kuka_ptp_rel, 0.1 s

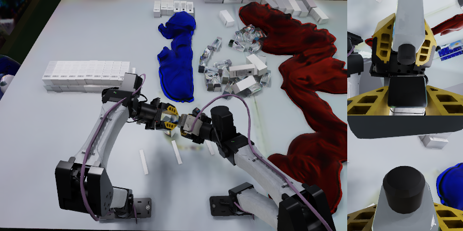R joints 21 61 30 -2 -27 -45, 270 -22 165, 52 71 -48, 84 -34 42, 34. L joints -11 80 69 -60 58 -90, 248 20 245, 1 -86 -50, 93 -18 32, 31. Camera -109 31 867, 52 -1 -86, -2 -100 0

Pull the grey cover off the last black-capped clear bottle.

R: PTP_REL {A1 0.26, A2 -0.26, A3 -0.57, A4 0.64, A5 1.05, A6 0.63}
R: GRIP(0.0)
L: PTP_REL {A1 0.12, A2 -0.36, A3 -0.03, A4 -0.12, A5 0.23, A6 -1.10}
L: GRIP(0.0)
